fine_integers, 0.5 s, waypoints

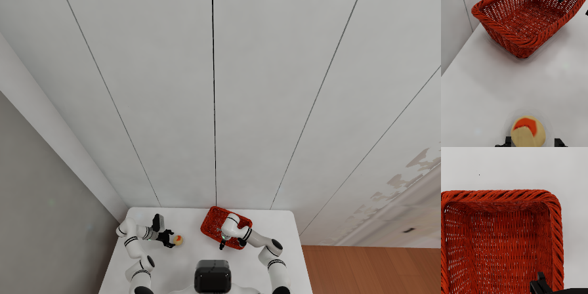R 328 -46 116, 8 9 -99, -92 39 -4, 62. L 354 261 78, 13 -48 -87, -97 -26 0, 62. Camera -59 -17 1320, 69 -1 -73, -1 -100 1
32776,-4552,11553,-16734,25227,460,6200,35359,26062,7809,21928,-16892,5877,6200

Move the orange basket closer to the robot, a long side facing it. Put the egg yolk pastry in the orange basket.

33088,-4469,8808,-16674,25324,487,5002,35775,24379,4750,21921,-16904,5878,6200
